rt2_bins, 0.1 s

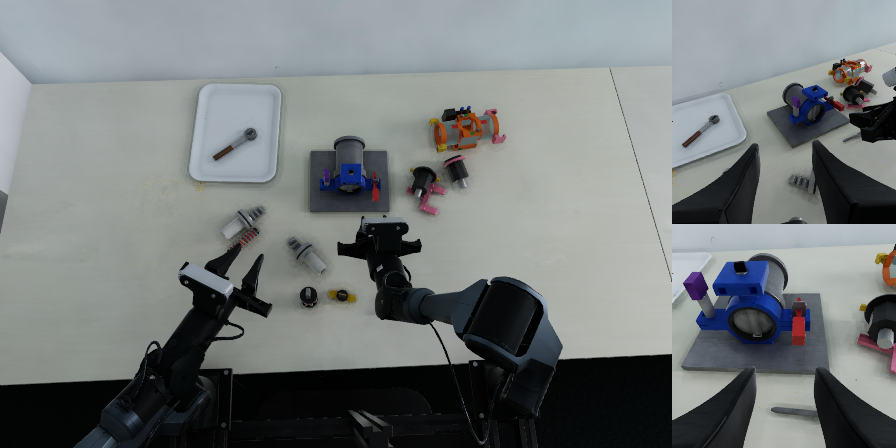R 323 -57 85, 89 6 -46, 3 -100 -7, 39. L 221 178 211, 86 -45 -23, -46 -89 0, 42. Camera -5 42 993, 34 -2 -94, -3 -100 1

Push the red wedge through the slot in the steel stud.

0 132 128 126 128 128 128 155 128 128 128 128 128 128 146
